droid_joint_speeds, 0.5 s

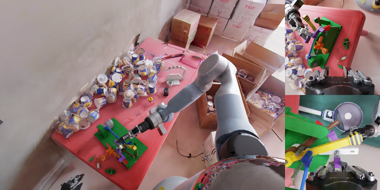R joints -149 -27 64 99 -43 -2 64, 407 -107 157, 36 93 7, -29 4 96, 16. L joints -51 -19 81 -119 0 -22 43, 411 102 199, 22 -60 -77, -27 72 -64, 38. Camera 149 61 906, 34 -50 -80, -82 -57 0

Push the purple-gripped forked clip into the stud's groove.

[-0.01, 0.01, -0.01, 0.03, -0.02, -0.04, 0.00, 1.00, 0.00, 0.00, 0.00, 0.00, 0.00, 0.00, 0.00, 0.63]
